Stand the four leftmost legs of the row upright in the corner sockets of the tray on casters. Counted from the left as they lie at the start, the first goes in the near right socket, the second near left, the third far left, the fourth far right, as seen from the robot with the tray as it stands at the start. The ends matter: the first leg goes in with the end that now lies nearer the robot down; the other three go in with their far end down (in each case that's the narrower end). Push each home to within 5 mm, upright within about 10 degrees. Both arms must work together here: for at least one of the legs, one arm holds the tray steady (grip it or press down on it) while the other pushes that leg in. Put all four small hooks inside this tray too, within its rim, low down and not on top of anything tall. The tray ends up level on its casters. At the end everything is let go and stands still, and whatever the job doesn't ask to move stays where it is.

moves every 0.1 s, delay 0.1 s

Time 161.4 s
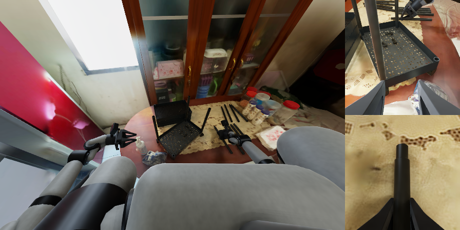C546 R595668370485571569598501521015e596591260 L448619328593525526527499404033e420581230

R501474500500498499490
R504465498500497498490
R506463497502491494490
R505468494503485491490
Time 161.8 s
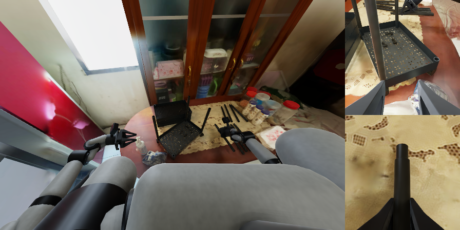C546 R594658370483571569597498525015e601588257 L448619328593525526527499404033e420581230

R504478490502482490490
R504480491503482490490
R503480493503483491490
R502481492503483491490
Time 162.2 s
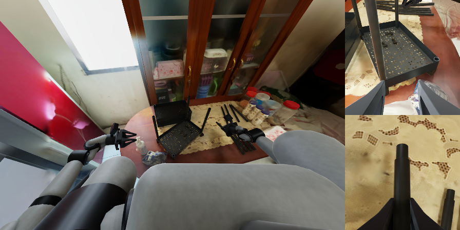C546 R596649367477570567587485546015e609579254 L448619328593525526527499404033e420581230

R500483491503482490490
R499485491504482490490
R497486490504482491490
R497487490504483491490
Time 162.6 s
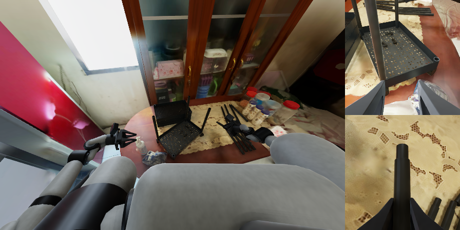C546 R596642364470570565571471564015e615571252 L448619328593525526527499404033e420581230

R496488490504483490490
R495488490504482490490
R493489489504482491490
R493490489504483491490
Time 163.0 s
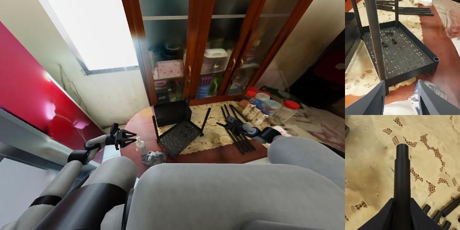C546 R594637361465570562549458576015e619563252 L448619328593525526527499404033e420581230

R491492488505483491490
R491492488505483491490
R491491489506483491490
R490491489506483491490
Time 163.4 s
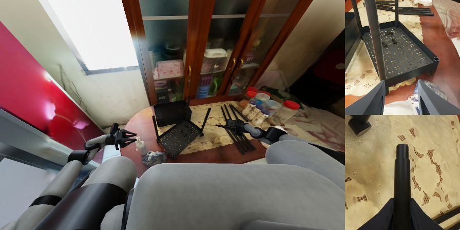C546 R591634356459571558525448582015e622556252 L448619328593525526527499404033e420581230

R488493488507483491490
R487494488507484491490
R485495488507484491490
R484495488507483491490
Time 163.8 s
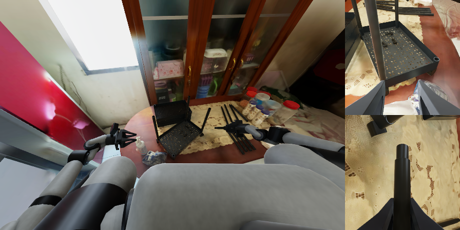C546 R587631352456571555499438579015e623548255 L448619328593525526527499404033e420581230

R483496487508483491490
R483497487508484491490
R481498486508484492490
R480500484508484492490
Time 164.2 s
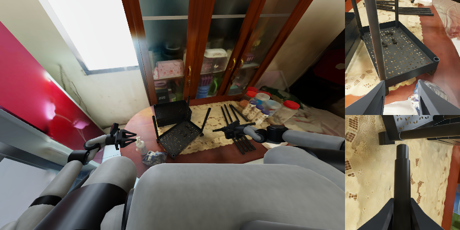C546 R581629348453571553473431567015e623541258 L448619328593525526527499404033e420581230

R478501483508485491490
R477500484508485491490
R477499484508485491490
R476500484509486491490
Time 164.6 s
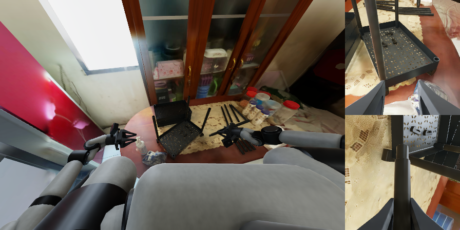C546 R573629342451571551450429550015e623536261 L448619328593525526527499404033e420581230

R473500483509486491490
R472500482509486491490
R471500481509486490490
R470501480509487490490e500503499
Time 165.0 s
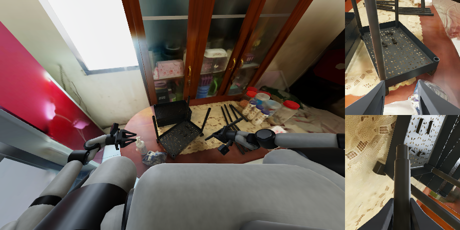C546 R562629337451571551433432529015e622534263 L448619328593525526527499404033e420581230

R468502480509488489490e505523478
R467500482510489489490
R462493488512490491490
R461486497514489490490
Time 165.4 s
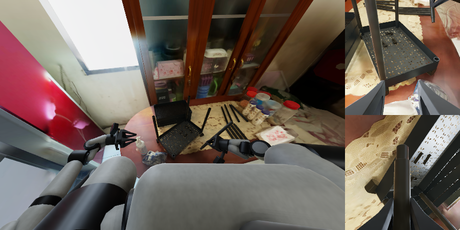C546 R551633325454574550419443510015e623541257 L448619328593525526527499404033e420581230

R473486504511493494490
R476489501509494493490
R472495491509492490490
R474495493507494493490
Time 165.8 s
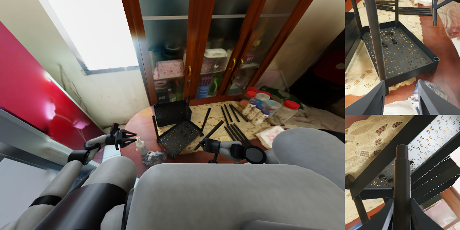C546 R539631323457572554412453492015e621546255 L448619328593525526527499404033e420581230

R475494496507495493490
R470495491508493490490
R471496490507494492490
R471495493507495492490
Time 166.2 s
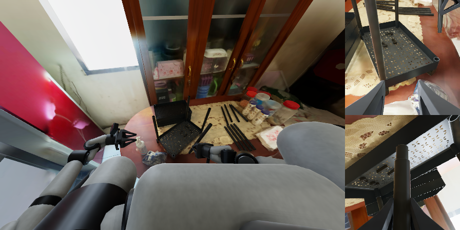C546 R528630318460572557408466479015e619553255 L448619328593525526527499404033e420581230

R469495492508494490490
R469496490506494492490e488519512
R472496493505496492490e486516516
R477498498506496491490
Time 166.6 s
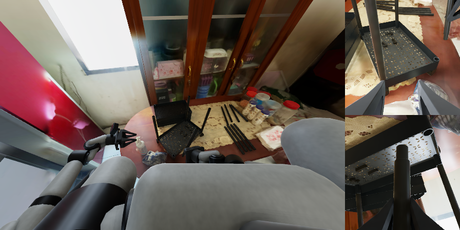C546 R517630313465573559407480469015e615562258 L448619328593525526527499404033e420581230

R476496499506496493490
R480499494504497494490e486502526
R490498500504498495490e491494523
R491496506504499497490
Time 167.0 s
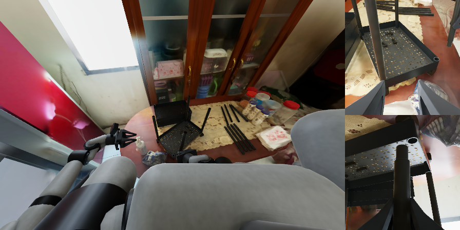C546 R509630310469572561407491463015e610566265 L448619328593525526527499404033e420581230

R492500504503499497490
R490503499501499497490e491500516
R492504498501499497490e491496518
R493500503502499498490
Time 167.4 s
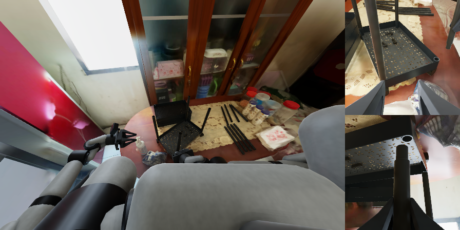C546 R505631310470572563408496461015e606566270 L448619328593525526527499404033e420581230

R494498504502499498490
R495502500e492495514
R496505500501500498490e491492517
R498502504
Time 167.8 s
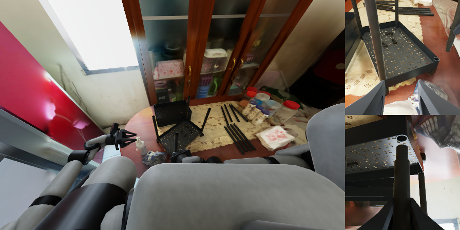C546 R503631309471572563408498460015e604565275 L448619328593525526527499404033e420581230

R499498505
hold
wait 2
R500502502
R499504504
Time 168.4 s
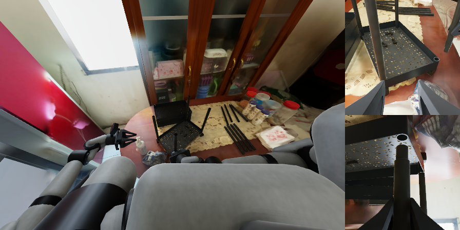C546 R503632311472571564408500460015e602564278 L448619328593525526527499404033e420581230

R498506505e493493513
R497505506e492491516
R497503507
R496503506
